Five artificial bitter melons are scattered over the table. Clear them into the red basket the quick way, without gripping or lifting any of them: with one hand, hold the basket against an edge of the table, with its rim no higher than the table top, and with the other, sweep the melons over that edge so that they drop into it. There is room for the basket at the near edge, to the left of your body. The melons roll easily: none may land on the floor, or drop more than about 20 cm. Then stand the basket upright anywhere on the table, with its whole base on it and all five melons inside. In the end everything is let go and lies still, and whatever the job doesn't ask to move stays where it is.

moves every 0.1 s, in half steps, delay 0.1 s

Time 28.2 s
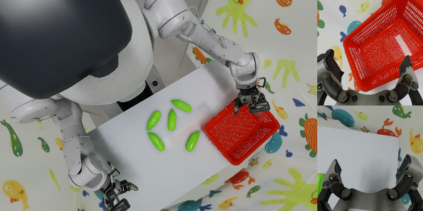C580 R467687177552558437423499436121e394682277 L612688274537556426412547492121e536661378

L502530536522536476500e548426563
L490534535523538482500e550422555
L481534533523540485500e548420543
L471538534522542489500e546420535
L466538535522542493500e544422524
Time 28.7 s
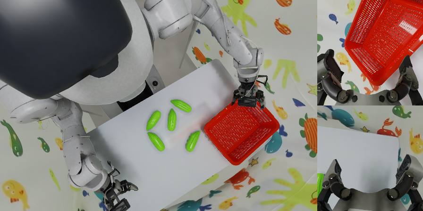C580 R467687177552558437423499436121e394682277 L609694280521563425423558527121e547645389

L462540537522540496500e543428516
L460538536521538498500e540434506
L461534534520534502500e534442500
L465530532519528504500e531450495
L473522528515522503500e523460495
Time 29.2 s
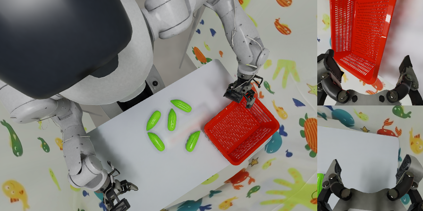C580 R467687177552558437423499436121e394682277 L599702288499575433437551558121e556630391

L478518524510518503500e518470495
L487512515506510502500e510482497
L495506507e504494498
hold
hold
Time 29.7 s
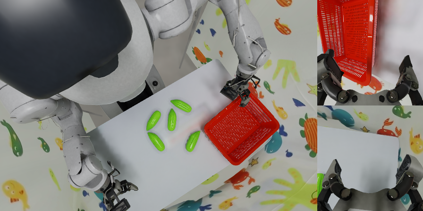C580 R467687177552558437423499436121e394682277 L596704291493578437442548566121e559625390

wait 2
L497524483502500501461
L495546465502500501461
L494556457502502501460
L495554455500500500475
L496554451500500500472
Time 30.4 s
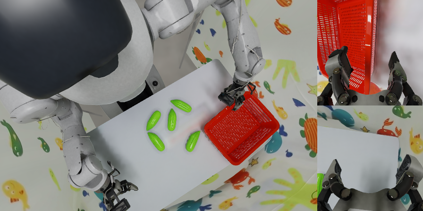C580 R467687177552558437423499436121e394682277 L595716283492579439441546566065e563630383

L493554448499500502481
L498528464497500500460
L499506484498500499460
L502498497500500500460
L501500498500500500478
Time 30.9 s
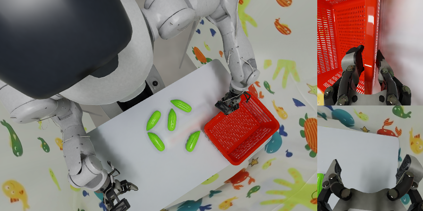C580 R467687177552558437423499436121e394682277 L595721278492578438441547566012e563637379

L500500500500500500489
L498500499500500500489
L498500499500500500489
L498470499
L498440499
L494410513e521406529
L484400530e516378540
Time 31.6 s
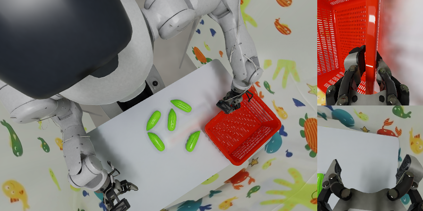C580 R467687177552558437423499436121e394682277 L594709279492578437440547565012e564631381

L483442527
L489482512
L496498502
L500496497
L501496496
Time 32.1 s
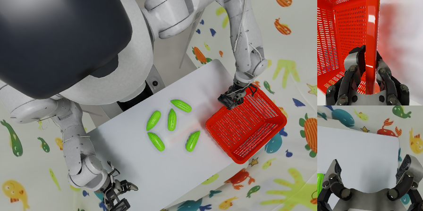C580 R467687177552558437423499436121e394682277 L592704282492579439441546567012e565620385

L501496496
L502496497
L502496497
L502496497
L502496497
L502496497
L502496497
L501496498
L483496520
L464500543
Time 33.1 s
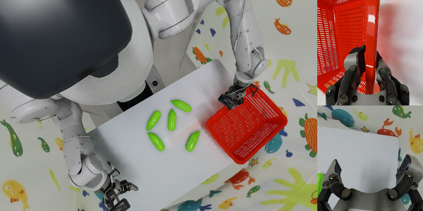C580 R467687177552558437423499436121e394682277 L590704284492578438442547567012e561621389

L451504559499502502490
L452502557
L455500557499502502490
L455500557e450486543
L455502557e452478540
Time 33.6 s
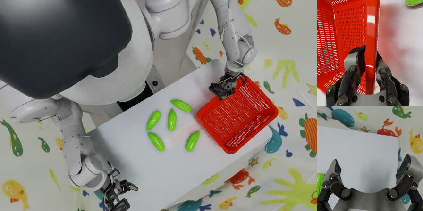C580 R467687177552558437423499436121e394682277 L579704298491577437443548567012e548623400

L453502560502502501490
L453502560
L455500557500502500490
L452502557
L454502558502502501490
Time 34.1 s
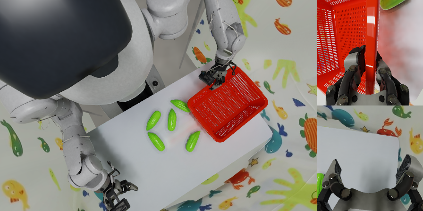C580 R467687177552558437423499436121e393682276 L568704312489578438445547569012e533618408

R515506518498486506460 L454500558
R529514535498472513460 L455500557500502500490e422492523
R537518545498464516460 L454502558e415500520
R535516544498464516460 L456500555500500500490
R534516541497466515460 L454498555
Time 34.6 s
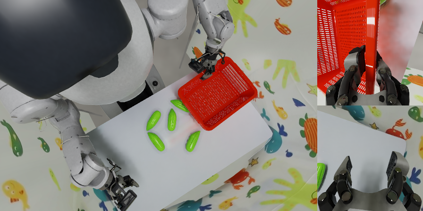C580 R473690186559563449440492420065e390681274 L558704325488578438446548570012e518614413

R536516543496466517468 L454500558502502501490e425484506
R535516544496464517484 L454502558e420492502
R536514543497464515494 L459500554497500500490
R534516541498466516500 L455500554
R534516541498466516500 L453504560502500501490e430484492
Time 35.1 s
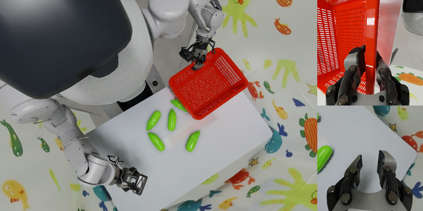C580 R482695197563570467469483406032e388679266 L547704338487577438448549571012e502609413

R537514541497464515500e496488451 L453502560502502501490e425494489
R537514541497464515500e496486446 L456500555
R533516540496464517500 L458500556
R533516540496464517500 L453502560503500502490e439488482
R534516541496466517500 L453502560e435500478
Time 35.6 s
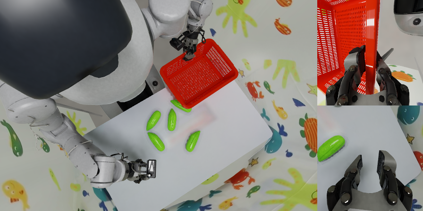C580 R492699209559579486506479402032e390676253 L534704354485578439450547573012e486604410

R537514541497466515500e517480441 L459500554500500500490
R540512543497464515500e517474434 L458502556
R532514537494464515500 L456502559502500501490e447506475
R534514539494464515500 L455502557e446510472
R537514541497466515500e539472444 L460500553
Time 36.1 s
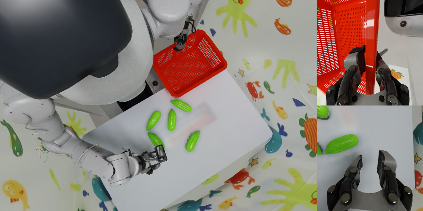C580 R499703219551586500536479409032e397673243 L524704367484578439451547573012e475604405

R540514543497466515500e541466438 L459500554
R533514536496464517500 L456502559e465504477
R534514539496464517500 L457508558e469508481
R539512542497466515500 L459514554
R539512545497464515500e563460456 L460526550
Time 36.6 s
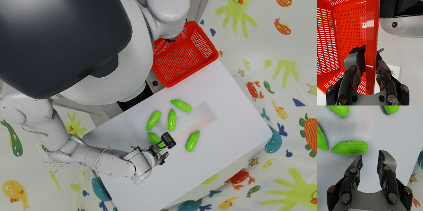C580 R509708232535593514567485427032e411666232 L513706382484578439452548573012e467606401

R540512543497464515500e563450452 L460538546
R536514535494464515500 L469550534
R538514539495464514500 L475558529
R539512545497464515500e579456485 L485564518
R539512545497466515500e584446486 L488568511e532532517
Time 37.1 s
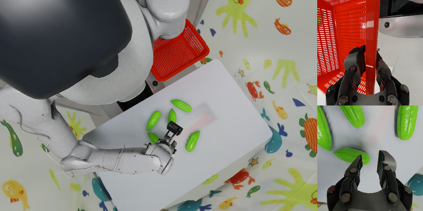C580 R517711242519596520586494449032e427656227 L507718390484578439451547573012e469612401

R538512537494466515500 L493570503e539530520
R537512541496464517500 L492570501
R538512537494470513500e602370487 L496572499
R537514521488476511500 L498572496
R541516532491488506500 L501572496e547540513
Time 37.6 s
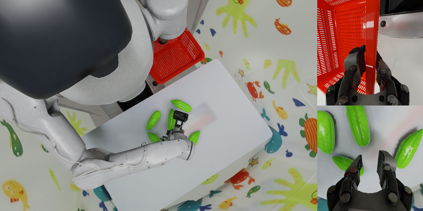C580 R526715254503597522596504473032e447637225 L506736391485578439451547573012e476621404

R544516541493494503500 L501572496e554536516
R527510531 L494542498
R521510532e528492527 L493536495
R524512529e531490529 L498540499
R527510531 L500544497e543524508
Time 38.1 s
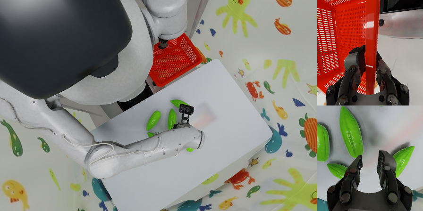C580 R533718261501598520597504475032e458632233 L506748390484578439451547573012e484629406

R517506522 L500528497e542506513
R513506519 L495510497
R513508516 L499502492
R513508519 L504500491
R510506517e514490515 L503500492e522490511
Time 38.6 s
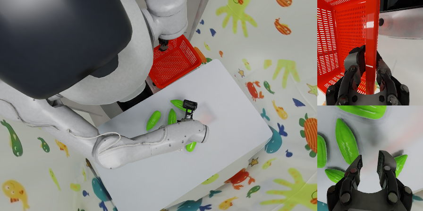C580 R537720266501598520597504475032e463632239 L507752389485578439450548573012e490630407

R507504515e512488514 L502502494e526488511
R508504506 L496500495
R509504509 L497500493
R509504511 L502500494
R505504511 L501500496
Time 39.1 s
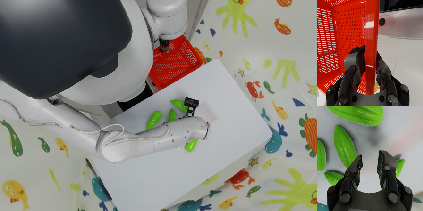C580 R539721268501598520597504475032e465631242 L508752388484578439451547573012e492629408

R502502504 L501500496e514494505
L501500496e514496505
L501500496
L501500496
L501500496
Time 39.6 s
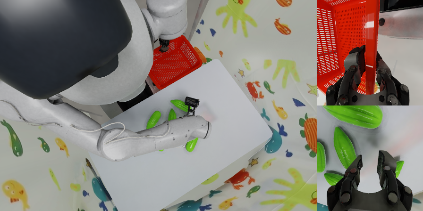C580 R540722269501598519597504475032e466633245 L508752388484578439450547573012e494629409

L501500496
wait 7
R500526510500502500500
R502552518
R499566522501502498500
R498568516
R492548531
R486528554502502504500
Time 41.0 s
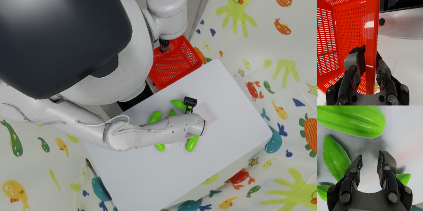C580 R539735272502598519597503474032e467639250 L508752388484578439450547573012e494629409

R489510568504500501500
R492502563507500497500
R491498547
R494500523
R495500518502500497515
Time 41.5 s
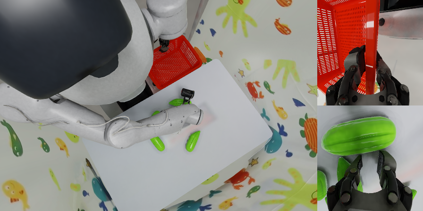C580 R537736285503598521597503475035e466643252 L508752388484578439450547573012e494629409

R496500519502502497515
R495500518501500498510
R496500517
R494500515501500498500
R495500514
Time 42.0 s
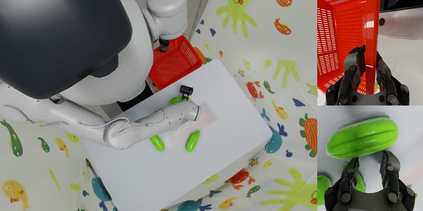C580 R536736289505597522597501475047e465643251 L508752388484578439450547573012e494629409

R495500511502500497500
R496500512
R497500508
hold
hold
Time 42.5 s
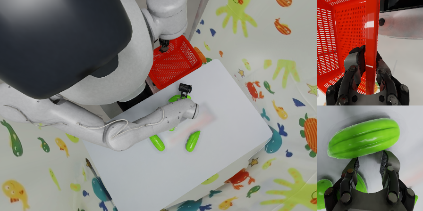C580 R536736291506597523597500475047e464644250 L508752388484578439450547573012e494629409

hold
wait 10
R497500525500500493500
R494500550502500487500
R490500569503498485500
R493502569503496485500
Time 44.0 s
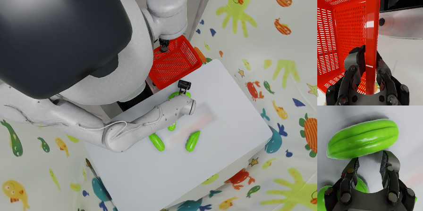C580 R536735301515596524596491474047e462647250 L508752388484578439450547573012e494629409

R494502571504496483500e482538512
R495502570504496483500e478544517
R493502576512496486500
R496500575517492490500
R495502570522488493500
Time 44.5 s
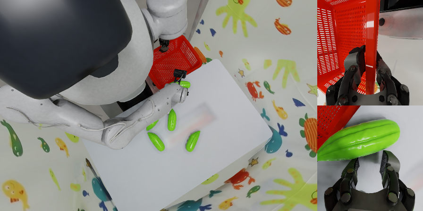C580 R535735319526591534595481477047e458654253 L508752388484578439450547573012e494629409

R496502571526486494500e486528520
R496502568529484494500e484532523
R496502571533486494500
R496456534520494497500
R493408503
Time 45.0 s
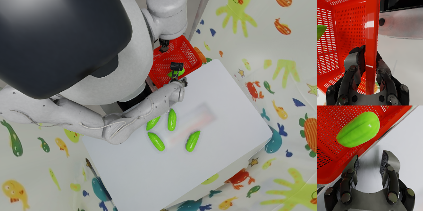C580 R534733332525580554597482483047e456657254 L508752388484578439450547573012e494629409

R493378475
R491384454e479484439
R495434462e484494464
R502476487
hold
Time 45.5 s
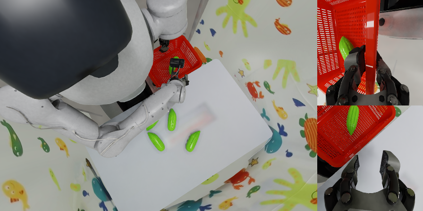C580 R533712327526580555597481483047e453655245 L508752388484578439450547573012e494629409

hold
hold
R501500496e501498498
R506500487497508500500e498500496
R516502474499518502500e491502491
R522502462500528500500e486504485
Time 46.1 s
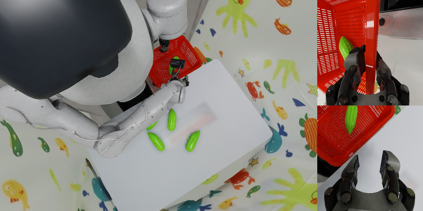C580 R535713323530580552595481474047e452655244 L508752388484578439450547573012e494629409

R524504446499536502500e479506481
R520506433499542504500e475506477
R518508419499550504500e471508475
R510510409500554507500e465508473
R498512403500556510500e464508472
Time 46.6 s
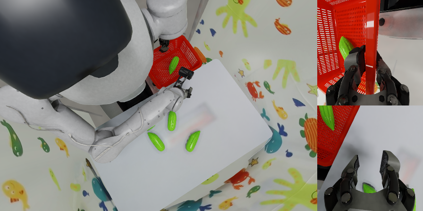C580 R540714307544582536579484441047e446656239 L508752388484578439450547573012e494629409

R488514396500560514500e464506472
R473516396502562518500e461506472
R461516399503562520500e458506473
R449518403505562521500e458504473
R437518412505560521500e457502474
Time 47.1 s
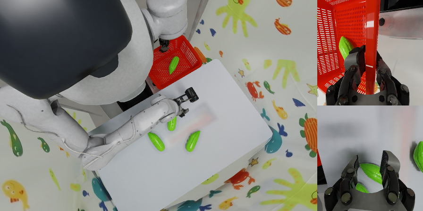C580 R531718278543590510531496405047e436657232 L508752388484578439450547573012e494629409

R432514423505556523500e458502476
R430512436508552523500e462502481
R432510447508550520500e464500482
R434508458508544520500e467500484
R442506471507536517500e472500488
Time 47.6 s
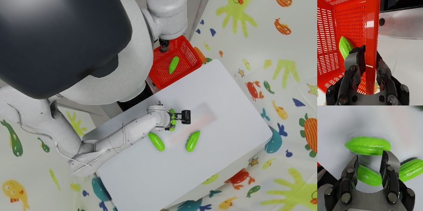C580 R514721265527596500487504401047e428658228 L508752388484578439450547573012e494629409

R453502479506530512500e475498490
R463502486506522509500e481498492
R479500492504512505500e489500495
R493500495e496500499
hold
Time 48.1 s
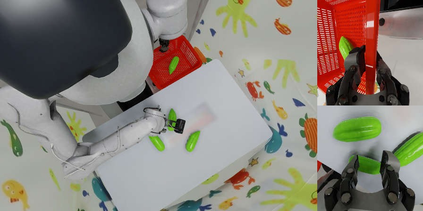C580 R507721262521598500474506404047e424658227 L508752388484578439450547573012e494629409

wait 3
R497528500499504502493
R497556500499510502493
R498572506500508503495
R502570511
R516546519500490500500
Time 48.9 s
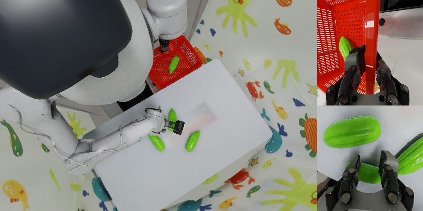C580 R508734262520598500471506405040e425661230 L508752388484578439450547573012e494629409

R526524526500480500500
R531506522500470500500
R527500517500464500500
R527496504498464499500
R527498497498464499500
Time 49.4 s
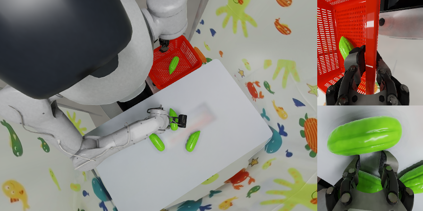C580 R513736267520598505496506400040e430661232 L508752388484578439450547573012e494629409

R527498492500462500500
R526498494500462500500e535468488
R525498496498464499506e534468490
R523498492496462499506
R522498496497462500507
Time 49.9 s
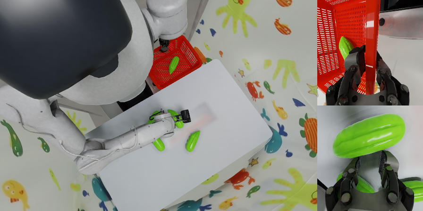C580 R519736266517598512530507405045e437655231 L508752388484578439450547573012e494629409

R524498500498462499500
R525498503498462499500
R522498503500462500500
R524498505500462500500
R525498506498464499500
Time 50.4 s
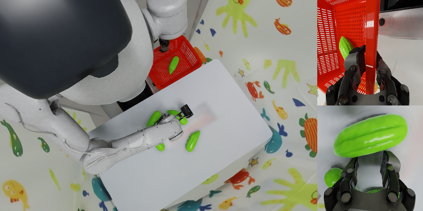C580 R524736267511598518563507423048e446651233 L508752388484578439450547573012e494629409

R527498510498464499500
R528498512498462499500
R529498518498462499500
R527498524498462499500
R528498537498462499500
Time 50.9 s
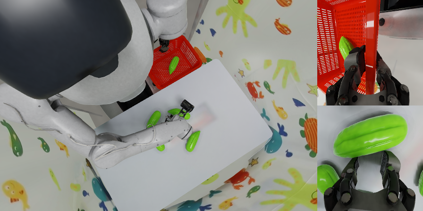C580 R530736271506598521583507445048e454647239 L508752388484578439450547573012e494629409

R528498547498462499500
R525498562498466499500
R520498568498472499500
R514500574502478494500
R510500573502484487500
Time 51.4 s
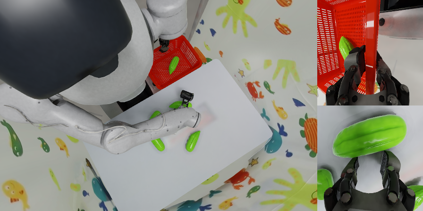C580 R535736285502598521595505469048e462646249 L508752388484578439450547573012e494629409

R502500573502488484500
R499500575504490483500
R498502572505492482500
R496502571504494481500
R492500573503496482500
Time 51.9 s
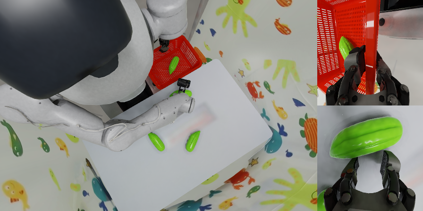C580 R537736302517596524596489476048e461649251 L508752388484578439450547573012e494629409

R491500575504496483500
R491502575509494487500
R491502572516492492500
R492500573523490495500e485530518
R494498574528488495500e482532522
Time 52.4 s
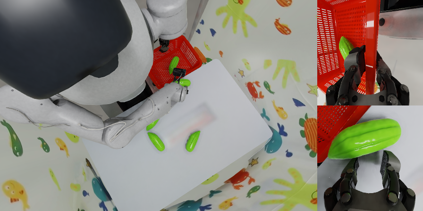C580 R535735322525589538596481480048e459654253 L508752388484578439450547573012e494629409

R494502574532488496500
R496502568533486494500
R495454535518492495500
R495408504
R496378478
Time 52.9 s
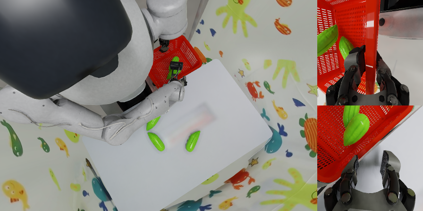C580 R534727332524580554597483483048e456656253 L508752388484578439450547573012e494629409

R491384454
R495432462
R502476484
hold
hold
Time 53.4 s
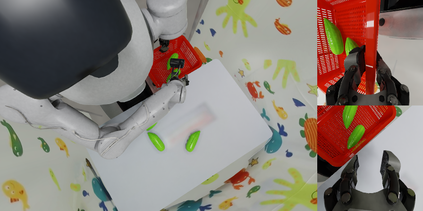C580 R533712327525580555597481483048e455651243 L508752388484578439450547573012e494629409

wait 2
R498522462494502508500e501490488
R492570359479508522500e499466460
R489602221462522539500e494434429
R495568281472520526500e494450447
R496534235470530525500e490434441
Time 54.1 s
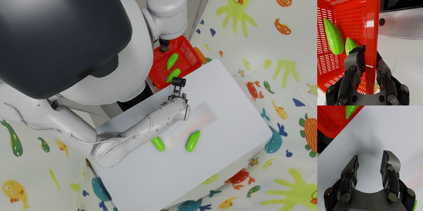C580 R530726290513591538597497475048e454643235 L508752388484578439450547573012e494629409

R477498183472538529500e486412436
R493492233471532516500e485432448
R491462288479528509500e487442464
R487460356490520507500e492454477
R496472384489516502500e493468483
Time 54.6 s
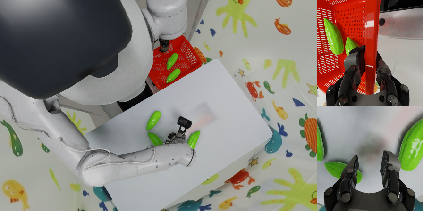C580 R526722235505598521588506453048e452630225 L508752388484578439450547573012e494629409

R499492470
hold
hold
hold
hold
R500526500499500502484
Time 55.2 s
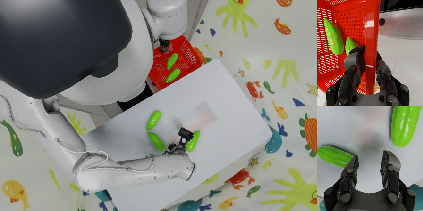C580 R526721232505598521587506451048e451628225 L508752388484578439450547573012e494629409

R498554499499500502484
R499570502500500503489
R502570501
R524548490495500497500e534524546
R544528480489498492500e539514552
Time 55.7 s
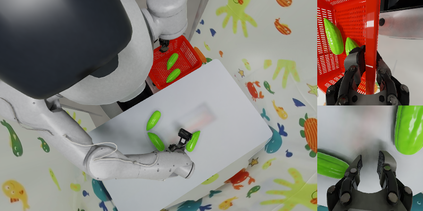C580 R529735229506598518587503451033e456634232 L508752388484578439450547573012e494629409

R554510465479492485500
R553504464475488480500
R552500468473486479500
R555498475472486480500
R562496492473488479500
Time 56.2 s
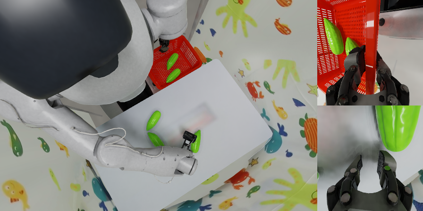C580 R543735221523597497590477462033e461636238 L508752388484578439450547573012e494629409

R565496505475492477500
R561500521479492478500
R559502534483492478500
R550504547487490484500
R542504554489490488500
